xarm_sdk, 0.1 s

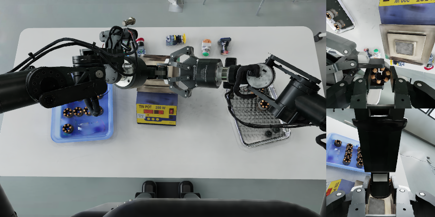R 425 28 239, 22 89 -40, 89 -2 45, 33. L 424 35 240, 40 -45 -80, 21 89 -39, 34. Camera 135 1 859, 28 3 -96, 2 -100 -3
right.set_servo_cartesian([425.0, 27.6, 239.2, 131.4, -52.9, 130.8])
right.set_gripper_position(323)
left.set_servo_cartesian([424.0, 35.2, 240.5, -153.9, 27.0, 179.1])
left.set_gripper_position(327)

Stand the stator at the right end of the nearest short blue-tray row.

right.set_servo_cartesian([420.7, 17.0, 244.5, 130.7, -52.7, 132.0])
right.set_gripper_position(480)
left.set_servo_cartesian([417.0, 41.2, 245.4, -153.7, 26.6, 180.5])
left.set_gripper_position(218)
